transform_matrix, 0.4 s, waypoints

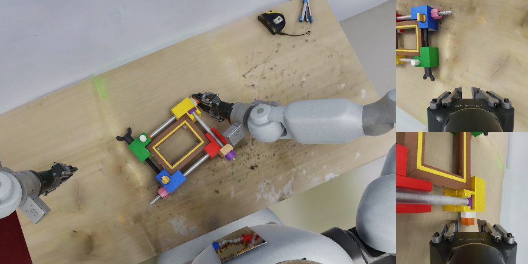R 485 -110 27, 65 40 -65, 63 18 75, 37. L 409 301 137, 15 -34 -93, -29 88 -37, 20. Camera 145 41 1239, 20 -9 -98, -42 -91 0
right matrix: -0.418 0.635 0.650 0.485 0.898 0.182 0.400 -0.110 0.136 0.751 -0.646 0.027; gripper: 0.037
left matrix: -0.947 -0.287 0.146 0.409 -0.320 0.883 -0.344 0.301 -0.030 -0.373 -0.927 0.137; gripper: 0.020

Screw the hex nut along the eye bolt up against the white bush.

right matrix: -0.421 0.635 0.648 0.485 0.896 0.182 0.405 -0.109 0.139 0.751 -0.645 0.027; gripper: 0.019
left matrix: -0.947 -0.287 0.145 0.409 -0.320 0.883 -0.344 0.300 -0.029 -0.372 -0.928 0.137
